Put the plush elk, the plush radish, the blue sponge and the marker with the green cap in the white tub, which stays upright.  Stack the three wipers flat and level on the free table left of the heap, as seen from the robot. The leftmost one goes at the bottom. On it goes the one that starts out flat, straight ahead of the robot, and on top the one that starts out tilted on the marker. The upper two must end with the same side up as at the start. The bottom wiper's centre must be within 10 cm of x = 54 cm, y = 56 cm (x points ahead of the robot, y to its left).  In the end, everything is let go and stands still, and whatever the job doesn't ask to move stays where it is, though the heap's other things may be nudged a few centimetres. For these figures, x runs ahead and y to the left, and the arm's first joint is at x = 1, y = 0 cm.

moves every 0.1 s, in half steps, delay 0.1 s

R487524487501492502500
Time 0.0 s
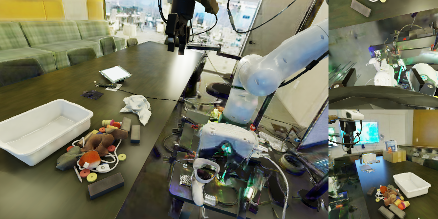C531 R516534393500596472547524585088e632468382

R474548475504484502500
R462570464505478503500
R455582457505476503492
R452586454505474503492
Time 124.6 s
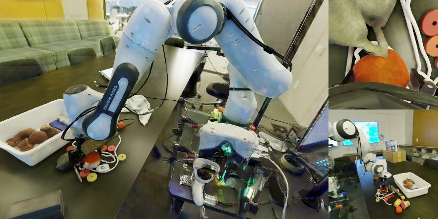C531 R441652368503600502555497583088e519502376

R502498493497498505460
R502498493497498505460
R503498495497498505460
R506498495497498503460
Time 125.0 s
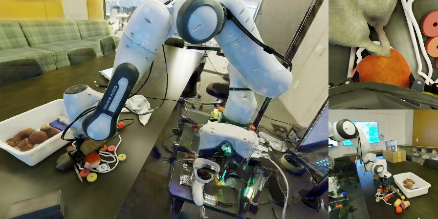C531 R440652368501600502555498583070e519502377

R507498496497498503460
R507498496497498500460
R509498498
R507498499
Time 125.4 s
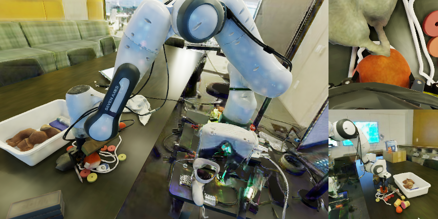C531 R441652368500600500555500583070e520502377

R503498500
hold
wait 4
R503448500
R506400501
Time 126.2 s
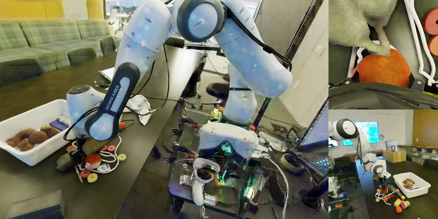C531 R441652367500600500555500584070e520501378

R507354499
R513324500
R517360502
R516366510
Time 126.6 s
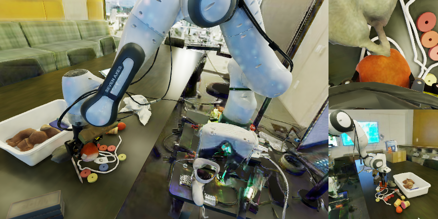C531 R440635366500600498555502584070e526491379

R514370517507498499490
R489396537508496501490
R465416555511492504490
R451440566511492504490
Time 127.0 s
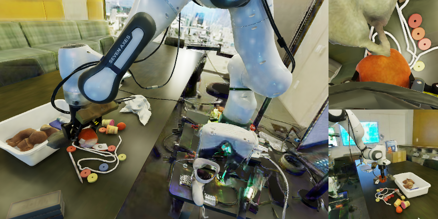C531 R440617367499600498554502584070e534481381

R437468575512490505490
R426486576512490505490
R417496578512488505490
R410504579512488505490
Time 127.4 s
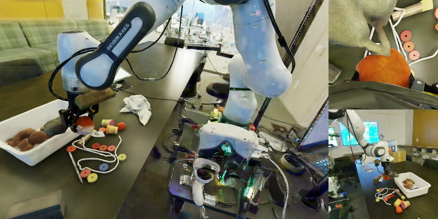C531 R434610376495600500551503586070e535480384

R404510579512488505490
R401512578512488505490
R401510578512488505490
R400510577514488507490
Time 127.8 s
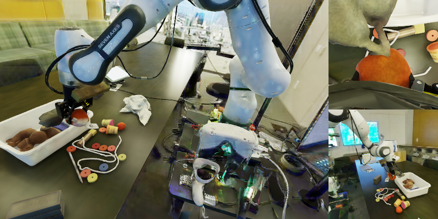C531 R423610387491600502546503589070e530484387

R400508577514488507490
R400508577514488507490
R400508577514488507490
R401510578512488505490
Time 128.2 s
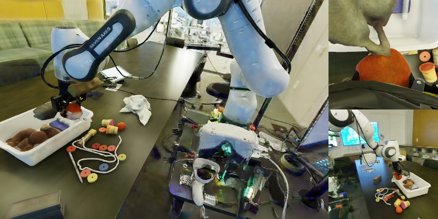C531 R412610397486599504541502591070e525490390

R401512578512488505490
R400514577512488505490
R400516574514488507490
R407538566512488505490
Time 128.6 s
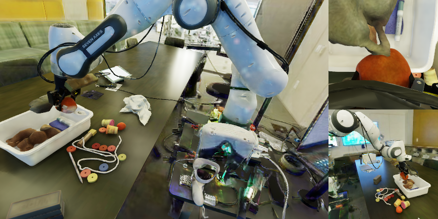C531 R401610408482598506537501593070e520497394

R416560558512488505490
R424574549509490505490
R441590533508492504490
R454600520507494502490
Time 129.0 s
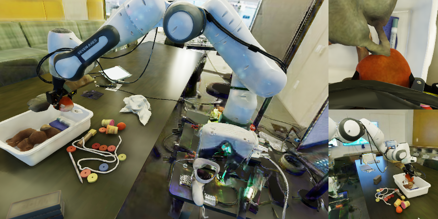C531 R393616416480598508533499595070e515507397

R462598510505496503490
R465576505507496505490
R466564502505498506490
R468554503505498506490
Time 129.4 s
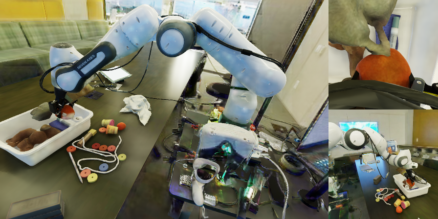C531 R392630418481598508532499595070e512518398

R471548503505498506490
R471544503505498506490
R474538503505498506490
R473528502505498506490
